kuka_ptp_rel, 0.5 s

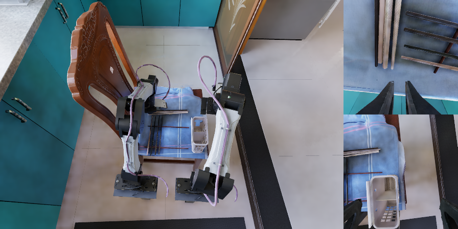R joints -13 75 90 -77 -6 -11, 282 -201 311, 46 -1 -89, -3 -100 0, 90. L joints -6 121 90 -60 -5 71, 395 125 65, 1 9 -100, -97 -23 -3, 13. Camera -140 -36 970, 50 3 -87, 6 -100 0

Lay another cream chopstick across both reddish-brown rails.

L: PTP_REL {A1 0.55, A2 2.25, A3 -0.69, A4 3.27, A5 0.31, A6 3.47}
L: GRIP(12.4)
